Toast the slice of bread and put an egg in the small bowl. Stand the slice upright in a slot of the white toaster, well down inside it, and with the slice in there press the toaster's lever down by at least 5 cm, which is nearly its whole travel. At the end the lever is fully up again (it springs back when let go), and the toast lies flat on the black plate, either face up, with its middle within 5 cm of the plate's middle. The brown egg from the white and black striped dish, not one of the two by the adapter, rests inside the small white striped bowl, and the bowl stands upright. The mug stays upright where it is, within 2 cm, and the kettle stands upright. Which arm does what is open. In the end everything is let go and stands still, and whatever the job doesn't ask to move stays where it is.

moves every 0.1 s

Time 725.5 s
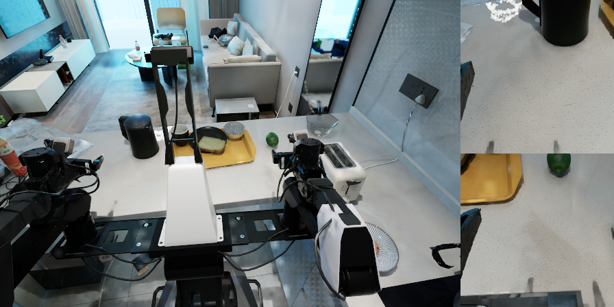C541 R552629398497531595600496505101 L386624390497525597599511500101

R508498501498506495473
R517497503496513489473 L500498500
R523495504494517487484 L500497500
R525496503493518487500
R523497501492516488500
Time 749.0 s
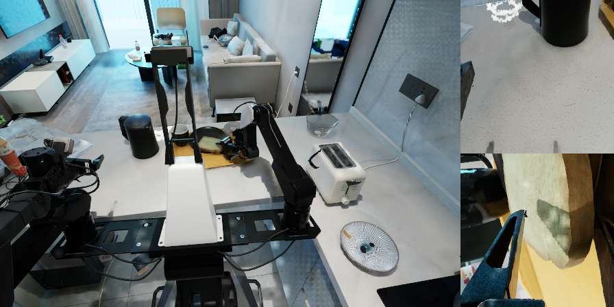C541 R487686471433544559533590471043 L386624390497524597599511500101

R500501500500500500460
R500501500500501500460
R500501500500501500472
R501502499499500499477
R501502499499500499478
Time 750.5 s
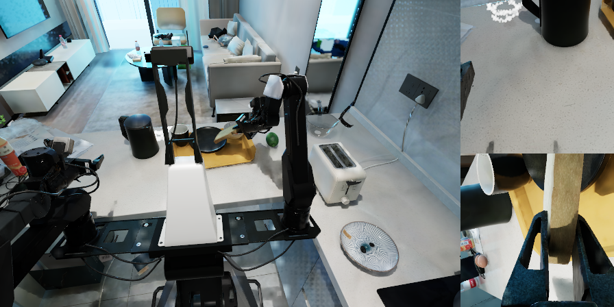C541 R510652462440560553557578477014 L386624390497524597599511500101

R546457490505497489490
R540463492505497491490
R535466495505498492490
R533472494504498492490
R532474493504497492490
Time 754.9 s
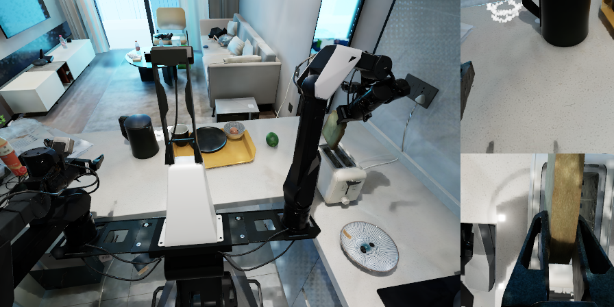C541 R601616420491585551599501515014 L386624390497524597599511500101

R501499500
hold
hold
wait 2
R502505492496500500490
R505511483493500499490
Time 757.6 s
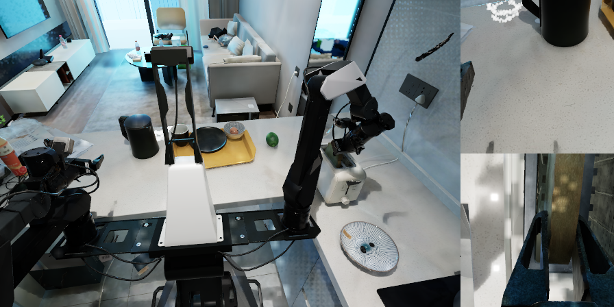C541 R605647413495591542599499515014 L386624390497524597599511500101

R498501500
R499501500
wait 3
R499501500500500500519
R499501499500500500519
R500500499500500500515
hold
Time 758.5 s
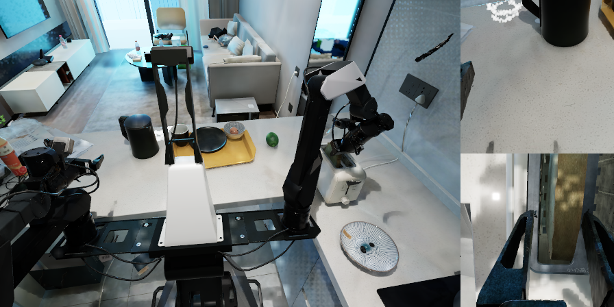C541 R604648412494591541599500515031 L386624390497524597599511500101

hold
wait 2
R502497487
R504495473501500500500
R509495465
R511497465501503502500
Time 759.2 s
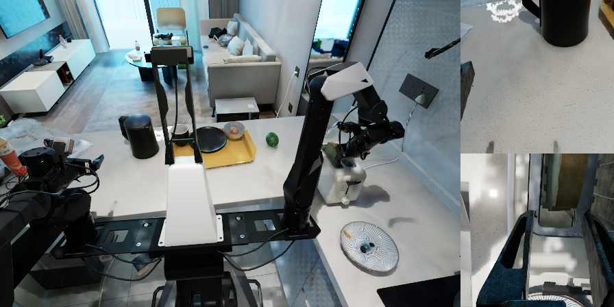C541 R605646403494591542598499517031 L386624390497524597599511500101

R514501466501502502500
R517503467
R516510470501503501500
R515515472501503501500
R510524481
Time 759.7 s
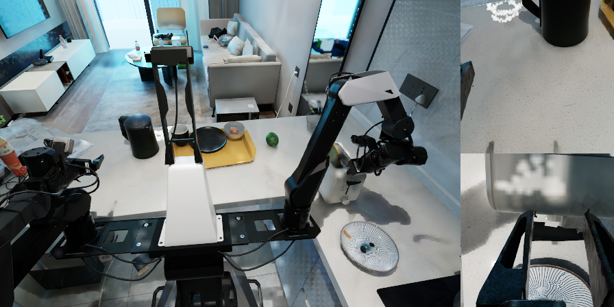C541 R612650389494590543599499516031 L386624390497524597599511500101

R506531489
R500533496
R498529499
R497524501
R497515501
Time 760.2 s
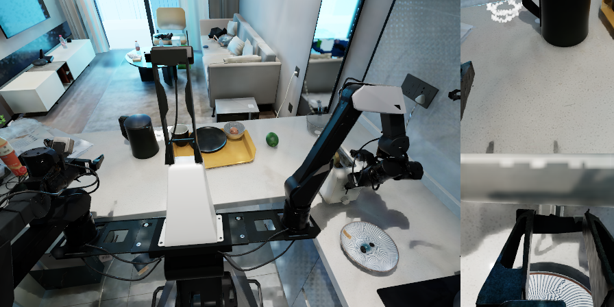C541 R614663386495590544599499515031 L386624390497524597599511500101

R497513501
R497513500
R497514501
R497512501
R497511501
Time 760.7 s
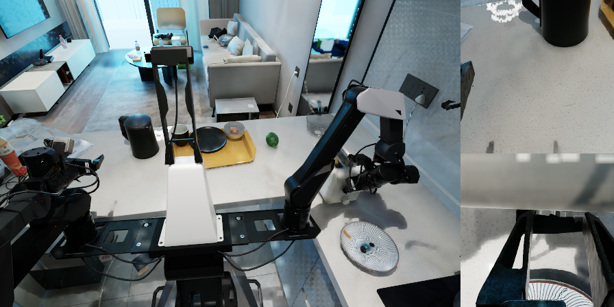C541 R614667386495590544599498515031 L386624390497524597599511500101

R497510501
R497510501
R497509501
R497507501
R498504501
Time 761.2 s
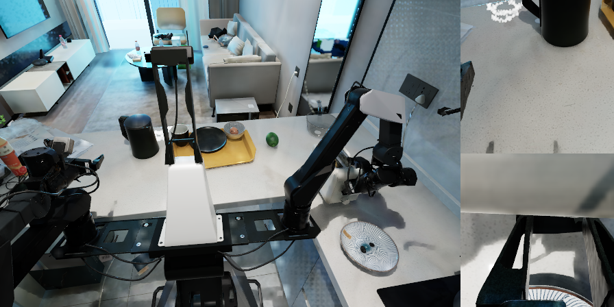C541 R614670386495590544599498515031 L386624390497524597599511500101

R497502501
R497502501
R498502501
R498502501
R498502501
R498501501
R498501500
R498485500500500501509
R498468501500499501509
R501456500500500499506
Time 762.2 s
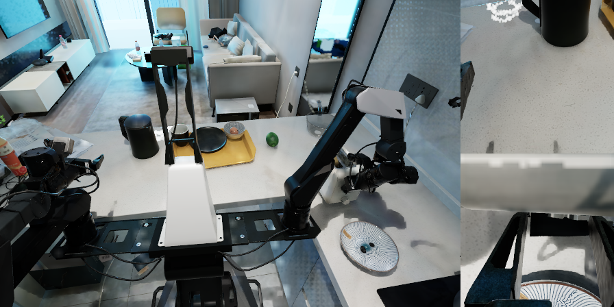C541 R612664387491590543599503515039 L386624390497524597599511500101

R504454500
R502454505
R498454511
R493469519
R490482525498499497500
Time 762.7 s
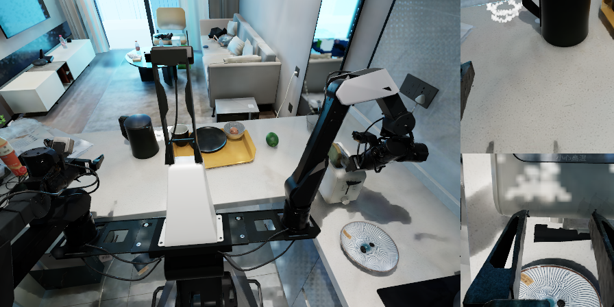C541 R610646392493590543599502513040 L386624390497524597599511500101

R487494530498498498500
R487498531499498498500
R489501529500498498500
R492502525500498498500
R494503520
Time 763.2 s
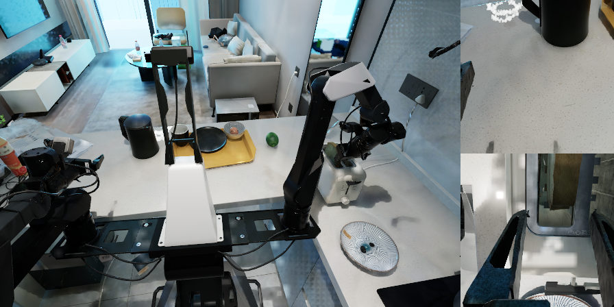C541 R605647406493591542599502514040 L386624390497524597599511500101

R497501511
R498501509
R499501509
R499501510
R499501508
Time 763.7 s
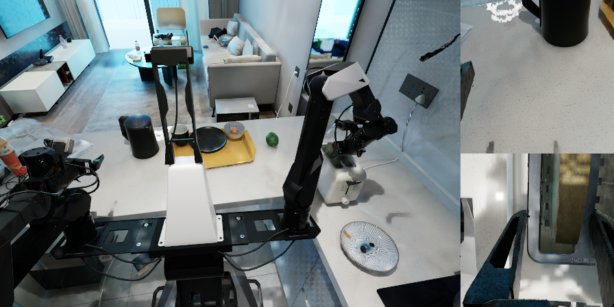C541 R604648410493591542599501514040 L386624390497524597599511500101

R499501508
R499500507
R500500507
R501499506
R501499503
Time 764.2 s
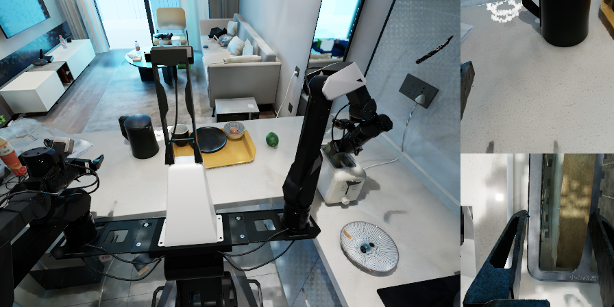C541 R604649413492591541599501515040 L386624390497524597599511500101

R501498501
R502498500
R502498500
R501498500
hold
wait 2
